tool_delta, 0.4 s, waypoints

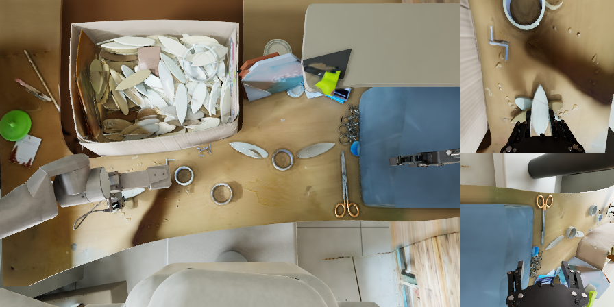R 388 862 133, -58 81 1, -81 -58 -4, 68. L -268 968 74, 0 100 0, 19 0 -98, 29. Camera 988, 0 98 17, 100 0 0

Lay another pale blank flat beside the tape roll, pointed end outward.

R500500500500500500502 L500499492500500500487
